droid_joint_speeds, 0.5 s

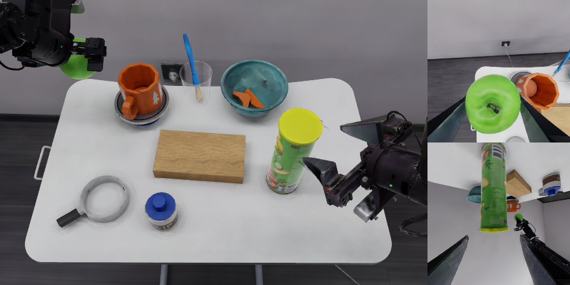R joints 4 47 23 -11 -30 159, 266 -201 220, 66 55 -51, -64 76 0, 87. L joints -6 110 83 -27 -1 0, 502 257 173, 56 -6 -83, -10 -100 1, 80. Camera -33 -27 708, 53 1 -85, 0 -100 -1

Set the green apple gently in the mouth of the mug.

[0.00, 0.00, 0.00, 0.00, 0.00, 0.00, 0.00, -0.23, 0.06, 0.20, -0.13, -0.01, 0.00, 0.32]
